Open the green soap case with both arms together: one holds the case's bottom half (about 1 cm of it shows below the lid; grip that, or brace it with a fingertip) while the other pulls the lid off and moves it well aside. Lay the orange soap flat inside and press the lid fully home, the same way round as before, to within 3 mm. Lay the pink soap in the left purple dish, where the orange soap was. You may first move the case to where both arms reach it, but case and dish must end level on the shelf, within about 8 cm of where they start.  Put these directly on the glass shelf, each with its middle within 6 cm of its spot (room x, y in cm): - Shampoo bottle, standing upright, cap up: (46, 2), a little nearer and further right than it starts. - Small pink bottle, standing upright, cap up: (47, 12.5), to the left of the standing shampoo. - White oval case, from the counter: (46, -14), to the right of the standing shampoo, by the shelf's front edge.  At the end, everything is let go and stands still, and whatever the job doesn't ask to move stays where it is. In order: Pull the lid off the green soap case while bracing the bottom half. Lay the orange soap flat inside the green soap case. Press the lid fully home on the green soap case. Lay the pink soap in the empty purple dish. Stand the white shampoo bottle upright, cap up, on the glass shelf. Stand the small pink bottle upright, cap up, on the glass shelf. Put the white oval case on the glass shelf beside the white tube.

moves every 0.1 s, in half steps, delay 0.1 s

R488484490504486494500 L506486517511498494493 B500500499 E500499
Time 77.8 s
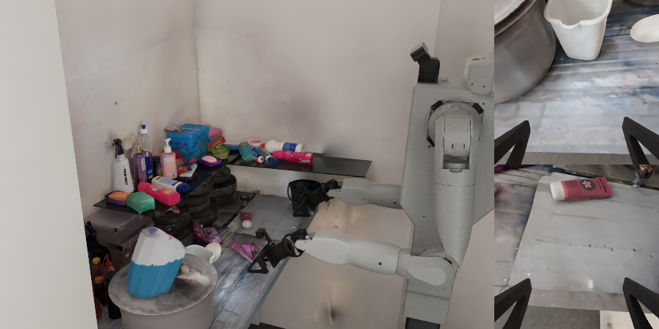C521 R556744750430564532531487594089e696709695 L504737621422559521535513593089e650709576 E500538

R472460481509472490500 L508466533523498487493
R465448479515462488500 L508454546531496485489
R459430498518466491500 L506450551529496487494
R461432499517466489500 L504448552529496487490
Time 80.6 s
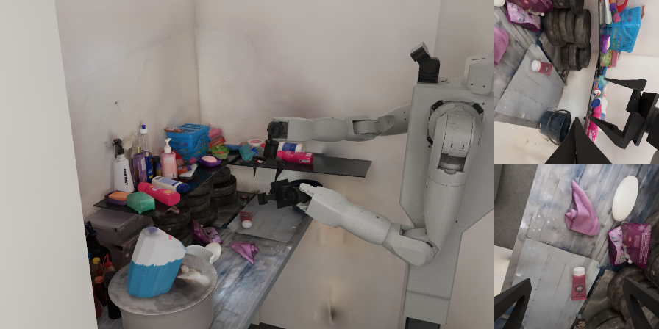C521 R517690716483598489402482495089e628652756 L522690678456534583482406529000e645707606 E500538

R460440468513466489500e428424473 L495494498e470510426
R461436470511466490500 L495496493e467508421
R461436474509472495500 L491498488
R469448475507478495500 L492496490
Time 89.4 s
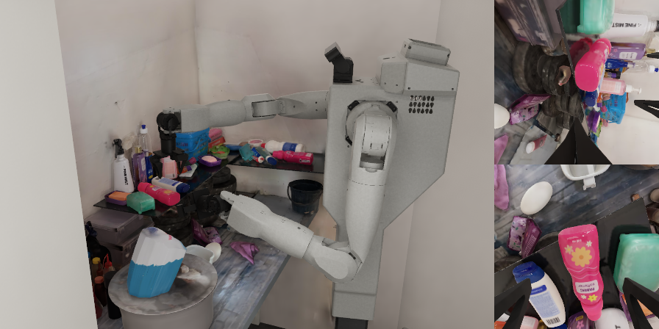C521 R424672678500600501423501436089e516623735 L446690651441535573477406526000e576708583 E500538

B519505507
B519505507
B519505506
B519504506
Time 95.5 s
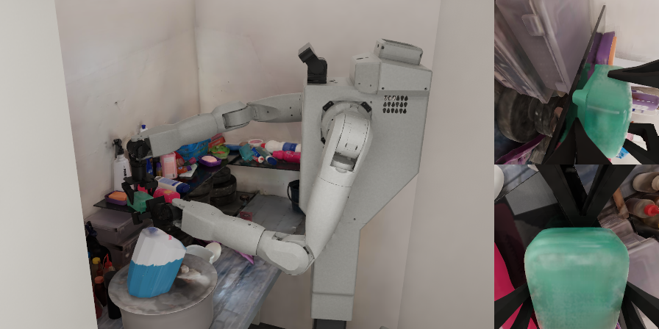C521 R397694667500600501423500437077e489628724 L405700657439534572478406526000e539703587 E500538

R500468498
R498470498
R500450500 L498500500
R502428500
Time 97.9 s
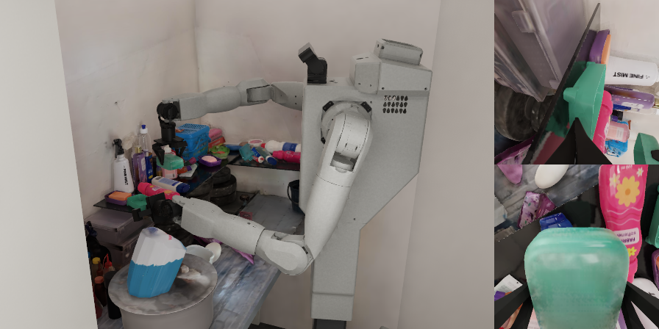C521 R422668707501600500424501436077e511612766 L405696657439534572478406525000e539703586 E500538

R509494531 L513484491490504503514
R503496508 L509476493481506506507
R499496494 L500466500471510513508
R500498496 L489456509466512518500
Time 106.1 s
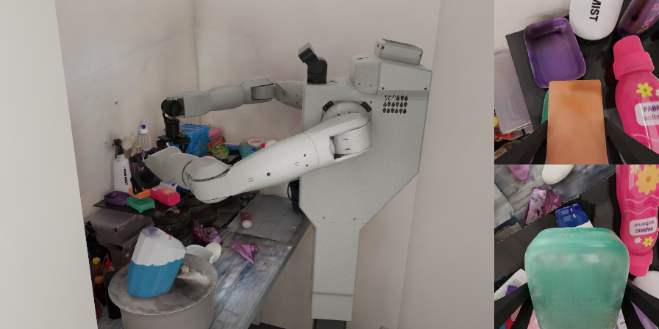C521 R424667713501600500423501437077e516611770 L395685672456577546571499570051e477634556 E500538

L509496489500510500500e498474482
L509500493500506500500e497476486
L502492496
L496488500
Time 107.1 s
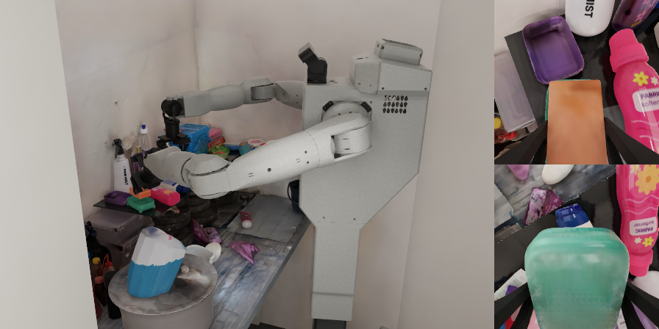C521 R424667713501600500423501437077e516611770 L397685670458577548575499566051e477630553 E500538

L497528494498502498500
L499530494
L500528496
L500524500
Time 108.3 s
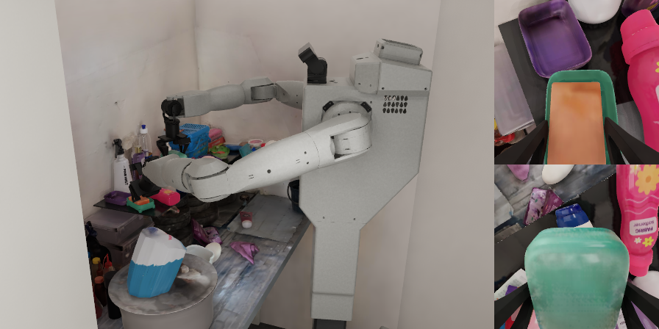C521 R424667713501600500423501437077e516611770 L395692669458577548575500566059e478633554 E500538

L506510499498502498491
L504510500498502500495
L504510500498500500494
L504510500
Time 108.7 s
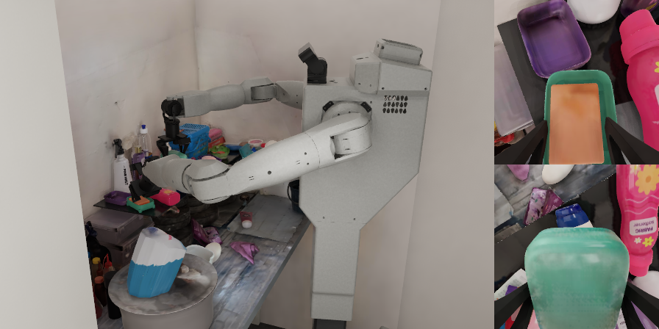C521 R424667713501600500423501437077e516611770 L395693669458577548575500566056e478633554 E500538

L504510500
L504508500
L504508500
L504508500
L504508500
L504508500
L504506500
L502506500
L502506500
L502506500
L504506500
L504506500
L504506500
L502506500
L502506500
L502506500
L504506500
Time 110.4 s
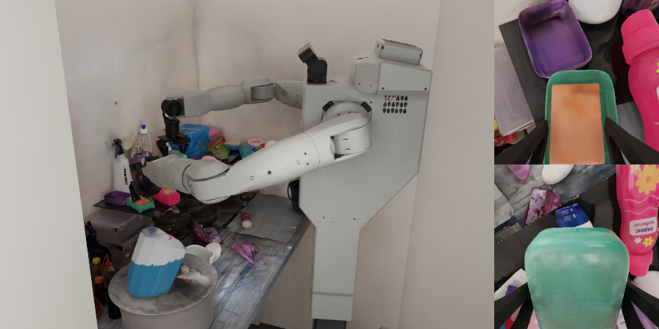C521 R424667713501600500423501437077e516611770 L395693669457577548575500566055e478634554 E500538

L504492500
L502478500
L500468498
L498456498
L506442485502500502508
L513428474502500502508
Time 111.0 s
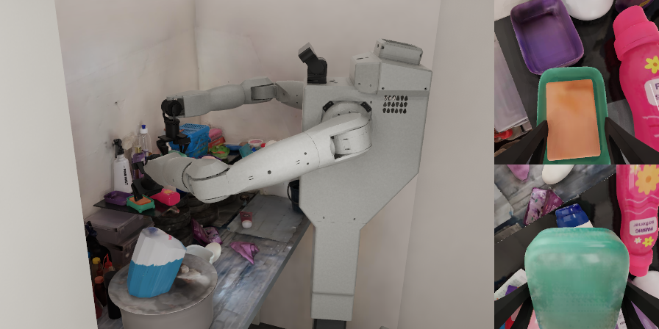C521 R424667713501600500423501437077e516611770 L398691670460578547576500565056e478633553 E500538

L521436450505500506509
L527452435507500507505
L525470437505500506500
L529484437505500506500
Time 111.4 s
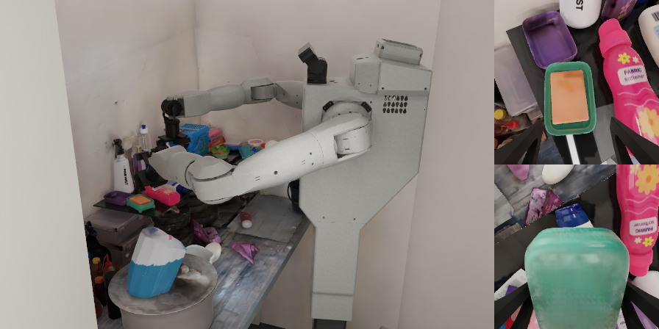C521 R424667713501600500423501437077e516611770 L404680663459576551577499564065e481629542 E500538

L531484436507500507500
L542486439507502507500e540488423
R484506480 L541486435507502505500
R465510455 L537482430507502507500
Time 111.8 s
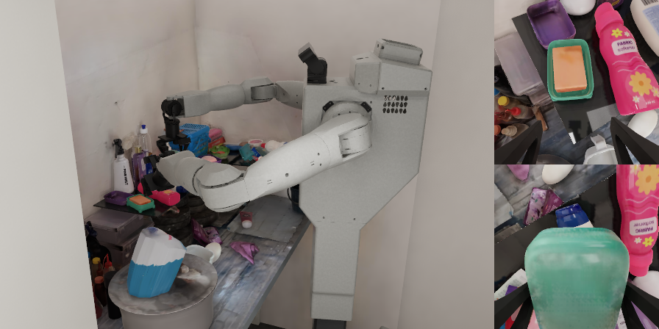C521 R424667713501600500423501437077e515611769 L413680653458573554578499562066e488628529 E500538

R455514440 L533478430507502507500
R456516432 L535478434507502507506
R455518436 L537480434507502507506e561502431
R456516442 L539482435509502507500e565506433
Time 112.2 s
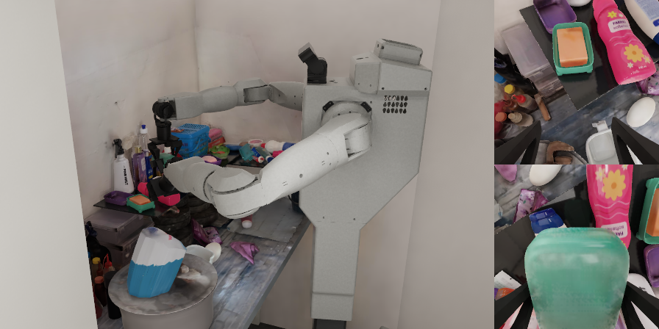C521 R415667703500600500423501436077e507611761 L420678641456569558580500560069e497627516 E500538

R455518440 L525496455
R455520436 L506500477
R457520440 L494492497
R457520438 L497488506
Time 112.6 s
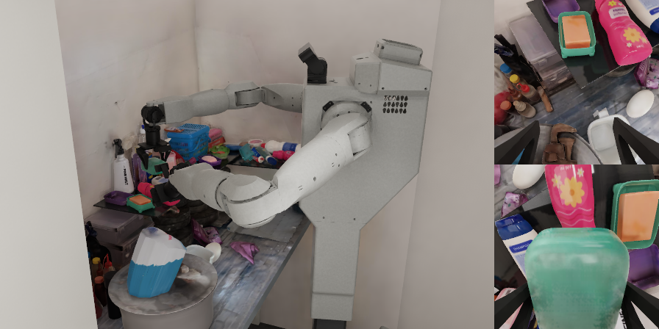C521 R406669692500600500423500437077e498613749 L425678632455567559579499561071e505628508 E500538

R458520444 L494486503
R460520448 L494486501
R476516462 L494488501
R481514470 L494488501
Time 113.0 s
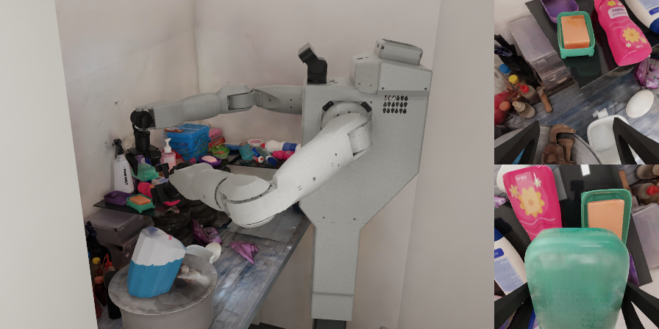C521 R399671682500600500423500436077e492614738 L425679633456567559579499561071e505628508 E500538

R479512476 L494488501
R478514480 L496490500
R484514480 L496492500
R488512479 L498494500
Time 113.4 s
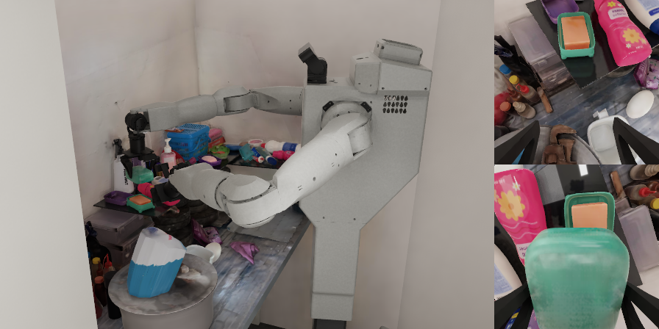C521 R395672678500600500423500437077e489614731 L425678633455567559579499561071e505628508 E500538

R490510483
R489510487
R489510489
R491510487
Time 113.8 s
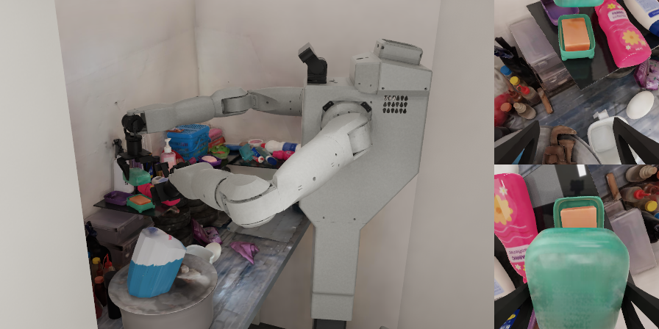C521 R393673675500600500423500436077e487615727 L424678633455567559579499561071e505628508 E500538

R493510489
R497510494
R498508500
R500508502
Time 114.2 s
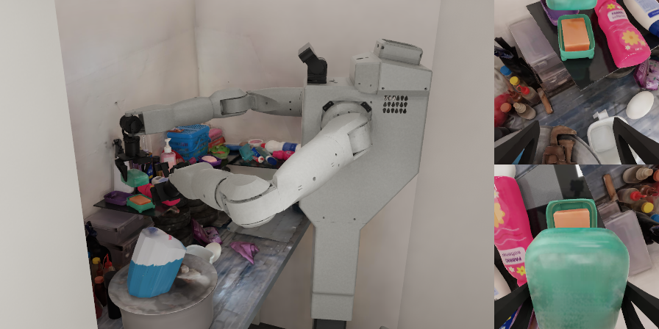C521 R392673673500600500423500436077e487615725 L424678633455567559579499561071e505628508 E500538

R500508502
R500508502
R500508502
R500508502
R500506502
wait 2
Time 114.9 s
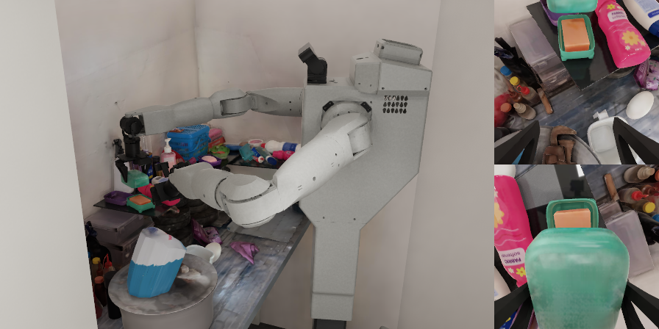C521 R392674673501600500423500436077e486616724 L424677633455567560579499561071e505628508 E500538

hold
R501518494500498484500
R502536484503494468500
R505550473504492459500
R506558459502490460500
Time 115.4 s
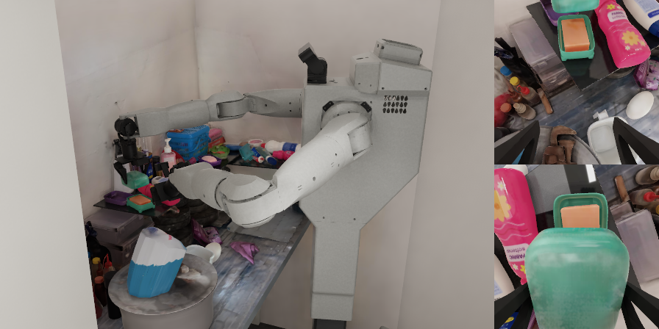C521 R391677675512599502424511436077e485617715 L424677633455567560579499561071e505628508 E500538

R505552467501492470500e488530326
R504548479501496476500e494522352
R505542487500498484500e502520383
R505534489501498492500e505522411
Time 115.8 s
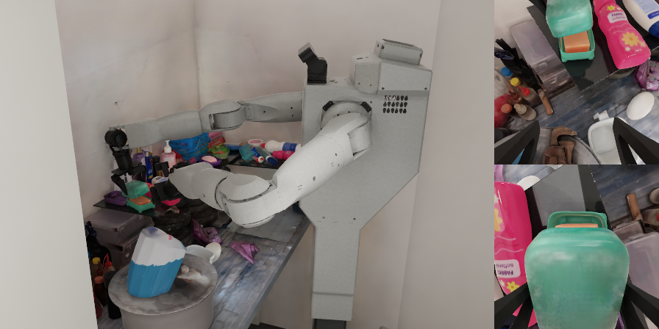C521 R392685671527596503429522433077e482622695 L424677633455566560580500561071e505627508 E500538

R509516489
R513502491
R516496498e498500575
R514494521e501510570
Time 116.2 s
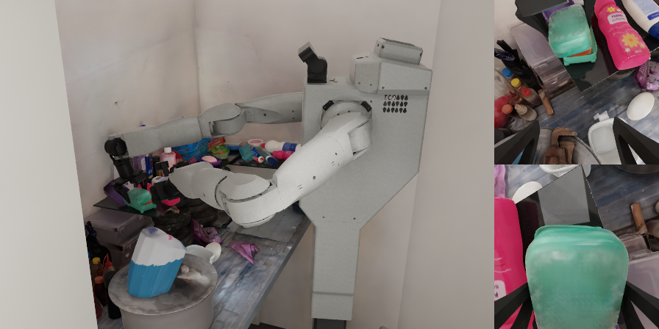C521 R394691667529595504432524431077e483623690 L424677633454566560579500561071e505627508 E500538

R516496516
R523504510
R521512506499502506500
R516510500497502514500
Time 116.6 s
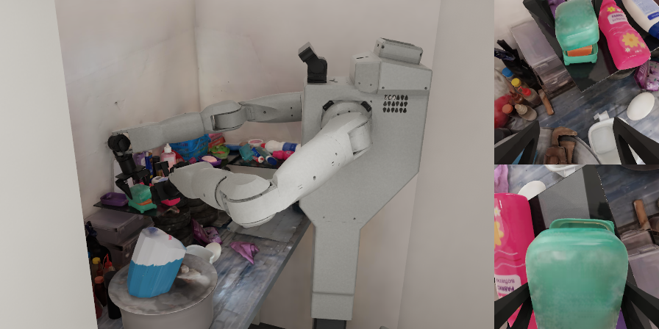C521 R396689670528596503430523433077e483623702 L424677633454566560579500561071e505627508 E500538

R512508503498502518500
R512508515500502520500
R511510513498502520500
R513508511498502520500e521514570
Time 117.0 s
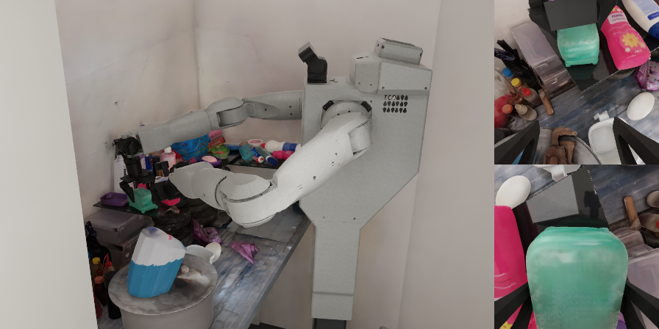C521 R398692668515599501427512433077e486623717 L424677633454566560579500561071e505627508 E500538

R513510509498502520500e523522562
R517520506498500518500
R515526508499500508500
R511530505
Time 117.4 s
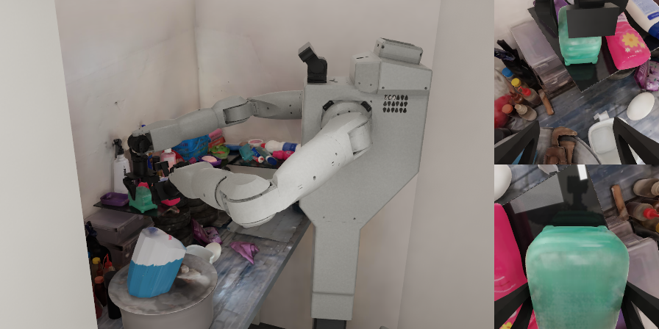C521 R399691669500600499426499433077e489624727 L424677633454566560579500561071e505627508 E500538

R511530507
R507530505e504526498
R498512500e501522494
R494508497
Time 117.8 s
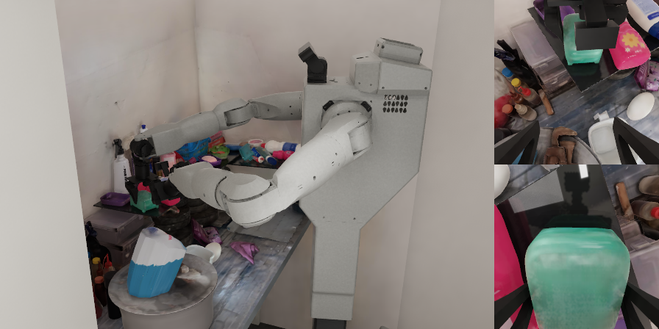C521 R399695670500600500425500434077e490627728 L424677633454566560579500561071e505627508 E500538

R494510497
R498508496
R502508496
R504508498
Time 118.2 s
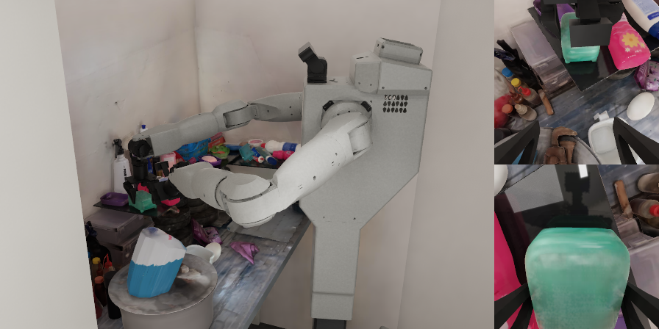C521 R398695670500600500425500434077e490628726 L424677633454566560579500561071e505627508 E500538

R504506498
R504506498
R504508498
R504506498
R504506498
R504506498
R502506498
R504506498
R504506498
R504504498
R502502498500500500514
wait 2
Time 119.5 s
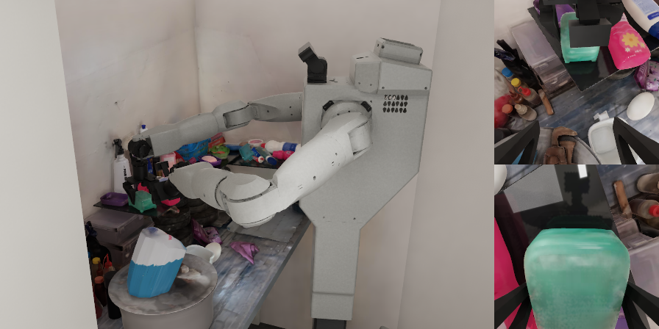C521 R398697670500600500425500434084e490628726 L424677633454566560579500561071e505627508 E500538

R500490498500500500495
R496482498500500500495
R496486500
R496488500
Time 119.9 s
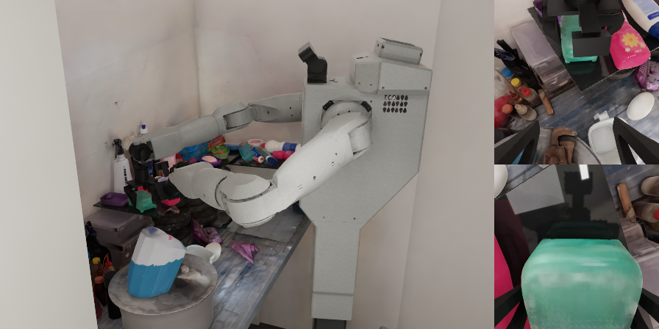C521 R399699670501600500425501434083e490630726 L424677633454566560579500561071e505627508 E500538

R498488500
R498488502
R498462502
R498436502
R496416500
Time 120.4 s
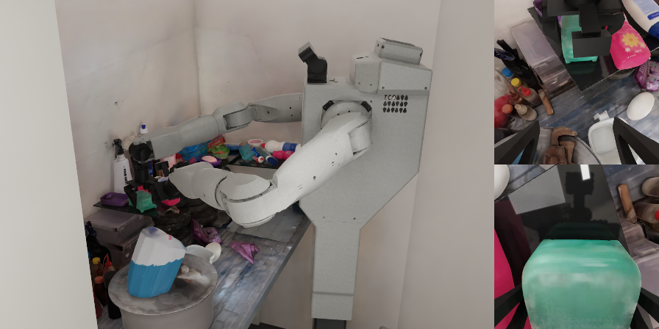C521 R400698669502600500426502433083e490629726 L424677633454566560579500561071e505627508 E500538

R492408503
R512422523500502504505
R536440538500502502505
R550448553
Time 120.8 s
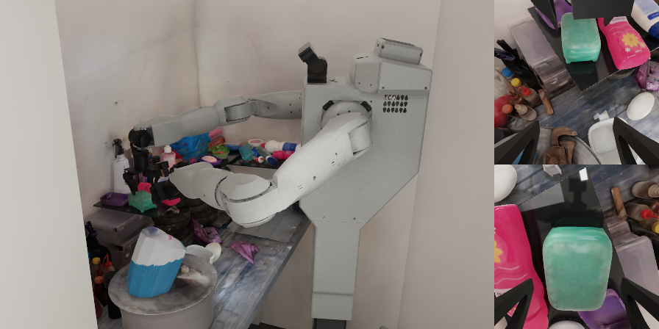C521 R401684669500600500427500432086e490623730 L424677633454566560579500561071e505627508 E500538

R531462547
R533472547498510500500e526470560
R541472548498516502500e533470567
R550472551498514502500
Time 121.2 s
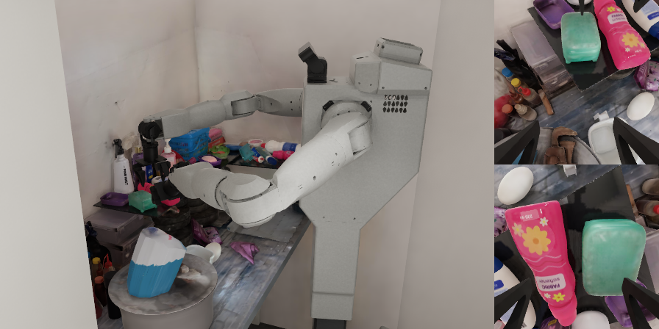C521 R410680677502600499424501435088e496620743 L424677633454566560579500561071e505627508 E500538

R539470566496522504500
R538480572494530505500
R539490568494528503500
R541492566494528503500
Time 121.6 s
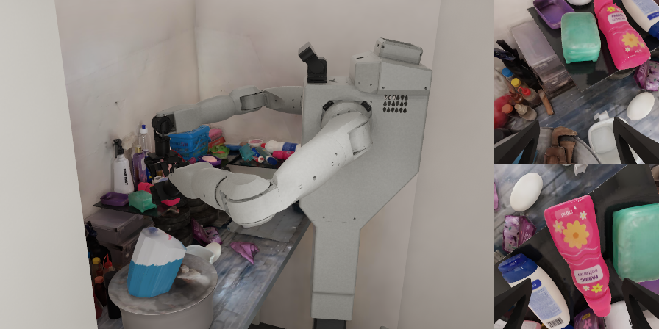C521 R418677688499600497415497448088e504619756 L424677633454566560579500561071e505627508 E500538

R543494566494530503500
R545496562494528501500
R543496566494528501500
R543494566494528503500
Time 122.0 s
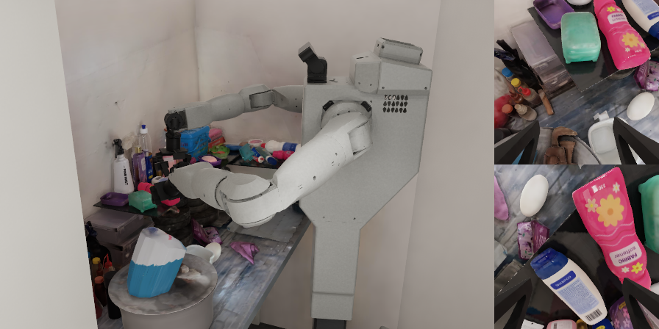C521 R426678699497600494407495465088e514619767 L424677633454566560579500561071e505627508 E500538

R543492564496528502500
R541494568496528502500
R537494568494528503500
R537494566494528503500
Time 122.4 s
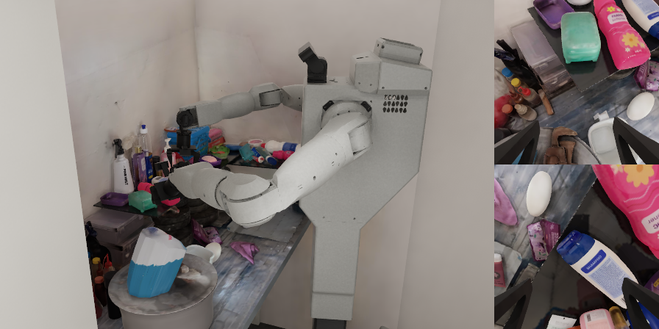C521 R434678711493599492402492483088e526619777 L424677633454566560579500561071e505627508 E500538

R536496571494528503500
R536496571494528503500
R536498573496528500500
R534498575496528500500
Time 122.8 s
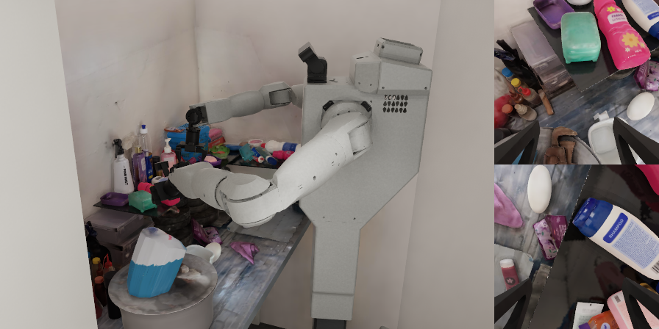C521 R440679723490599489401490501088e538620784 L424677633454566560579500561071e505627508 E500538

R530496575494528503500
R530496575494528503500
R528498579496528502500
R526498578496528502500
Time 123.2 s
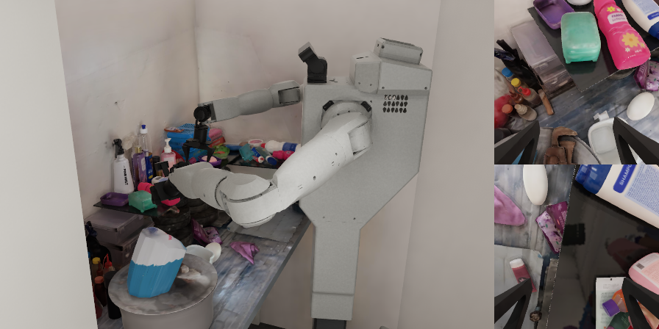C521 R446680737487598488403489520088e550619790 L424677633454566560579500561071e505627508 E500538

R526496578494528503500
R517494550496518500500
R516496555498518500500
R514496561496522502500
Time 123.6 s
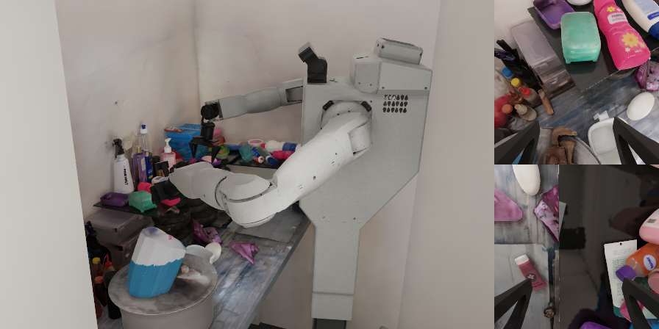C521 R450681750484598488407489535088e561618793 L424677633454566560580500561071e505627508 E500538

R518496573494526503500
R515496565498520500500
R513496565498520500500
R511494565496522502500
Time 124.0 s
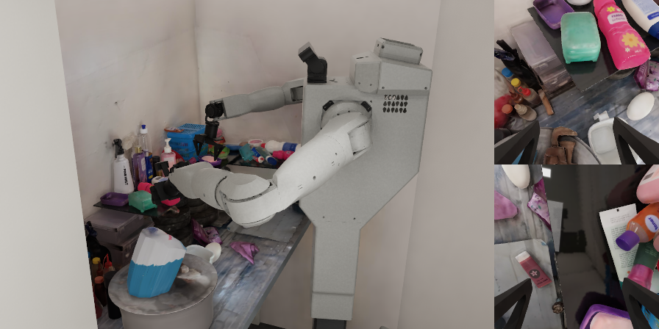C521 R453682761481597488413489548088e568617795 L424677633454566560580500561071e505627508 E500538

R516496575494524503500
R515496565498520502500
R515496565498520502500
R513494565496522502500
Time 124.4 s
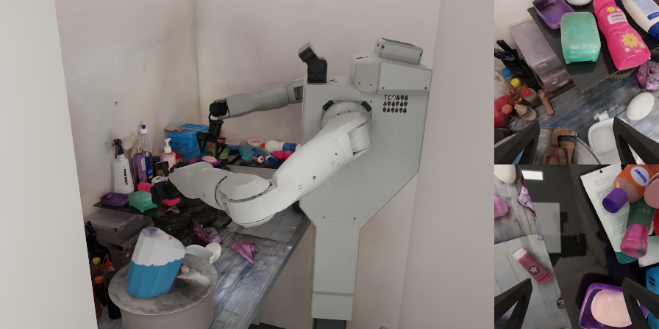C521 R456683773478597488420489559088e573615796 L424677633454566560580500561071e505627508 E500538

R514496571494524503500
R512496561496520500500
R512494555498518500500
R507492544498514502500
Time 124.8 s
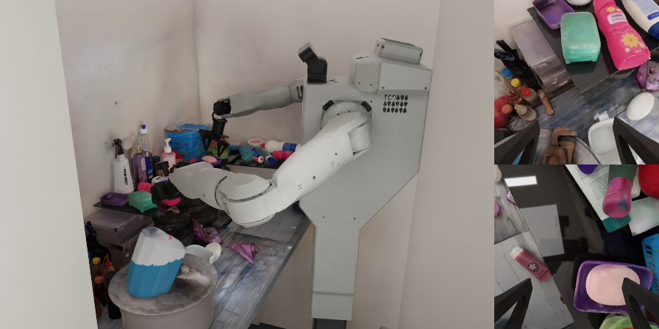C521 R458684784476596489429490569088e578614797 L424677633455566560580500561071e505627508 E500538

R506492538498512502500
R505492532498510502500
R505492530498510502500
R505490526498508500500
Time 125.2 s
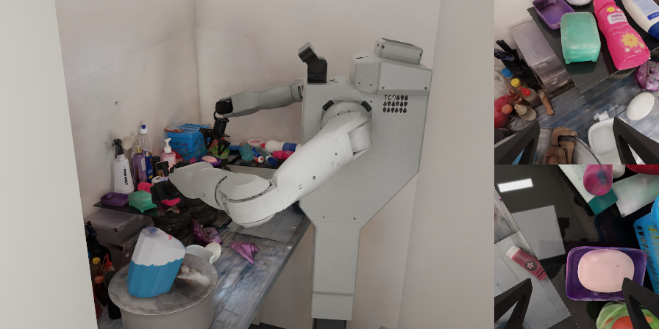C521 R459685790474596489434491574088e579614797 L424677633455566560580500561071e505627508 E500538

R504490520498506500500
R502492516498506500500
R502492516498506500500
R502492520498506502500
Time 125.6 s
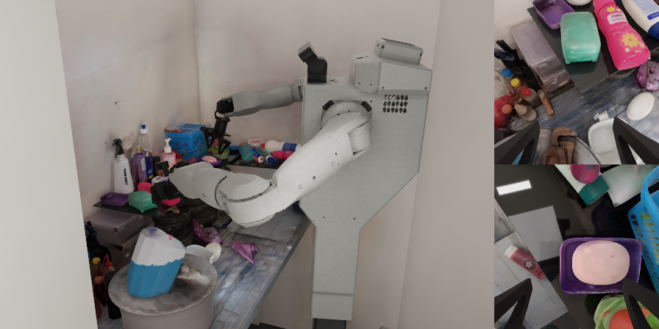C521 R459685793474596489437491577088e580614797 L424677633455566560580500561071e505627508 E500538

R503490514
R503490510
R500490504
R498492502
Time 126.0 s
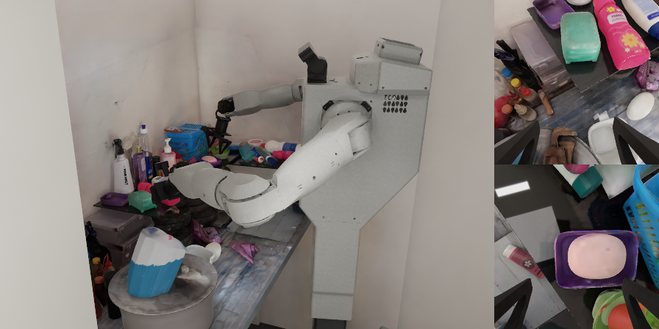C521 R460685795473596490438491578088e581613797 L424677633455566560580500561071e505627508 E500538

R498492502
R498490500
R498490500
R498490500
R498490500
R498492500
R498492500
R498492500
R498490500
R498492500
R483498506500502500500
R469502509500504500500
R463504510
R466504500498500502500
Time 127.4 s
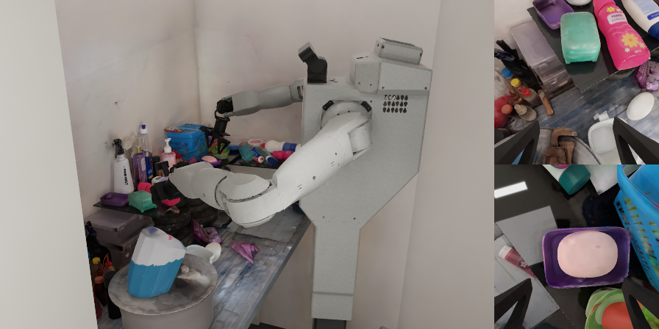C521 R458686798473596491441491580088e579614797 L424677633455566560580500561071e504627508 E500538

R480502498
R488504503
R492506505
R492508505
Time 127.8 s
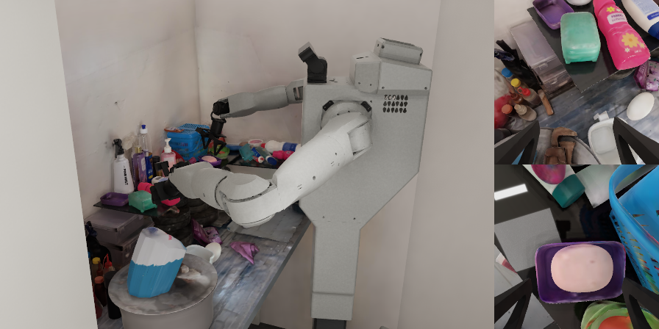C521 R454688798473596490440491580088e575616796 L424677633455566560580500561071e504627508 E500538

R490508501
R492512497
R492516499
R494514499
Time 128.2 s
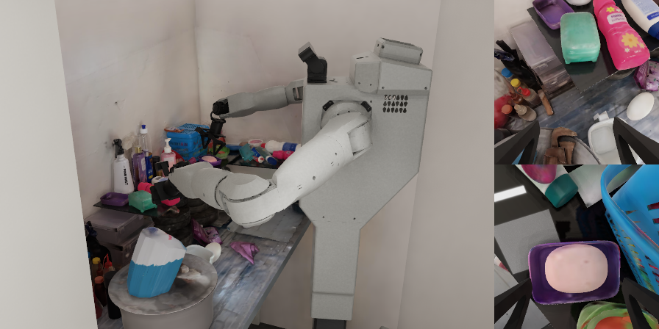C521 R453688799472595489441491580087e575616796 L424677633455566560580500560071e504627508 E500538

R496514500
R496514500
R498514500
R498514500
R498514500
R498514500
R498514500
R496512500
R498514500
R498514500
R498514500
R498514500
R496518500
R496524500502502500500
R496524500
R496522502
